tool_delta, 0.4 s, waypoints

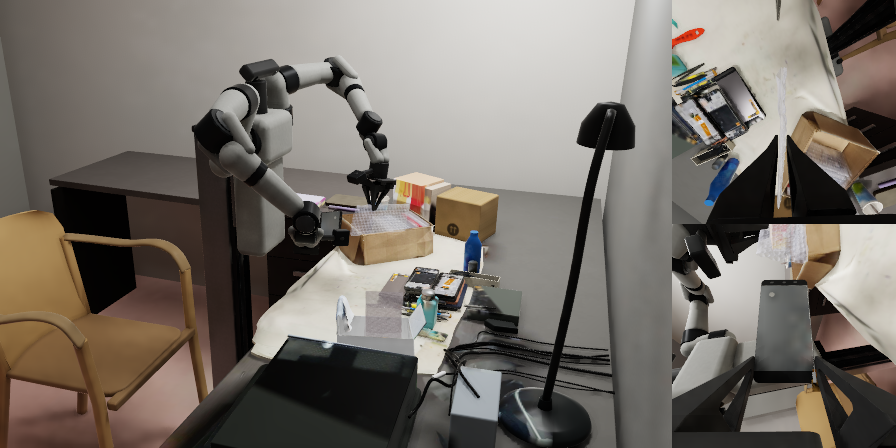R -74 615 1657, 1 15 99, -9 99 -14, 72. L 111 617 1841, -13 98 -12, -67 0 74, 10. Camera 846, 0 34 94, 100 0 0

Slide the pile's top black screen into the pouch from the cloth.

R506490516501500502459 L500501501500501500490
